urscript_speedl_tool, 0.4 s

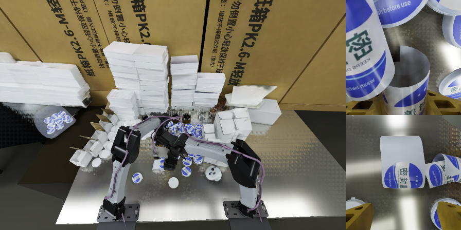R -55 747 318, -37 93 2, 8 1 100, 64. L -79 799 431, 14 97 -22, 94 -20 -28, 33. Camera 826, -2 75 66, 100 3 0

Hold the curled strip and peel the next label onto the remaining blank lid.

speedl(in_tool([0.024, -0.002, 0.079, -0.03, 0.00, 0.06]), a=5) # right
rq_move(83) # right
speedl(in_tool([0.000, 0.000, 0.000, 0.00, 0.00, 0.00]), a=5) # left
rq_move(182) # left
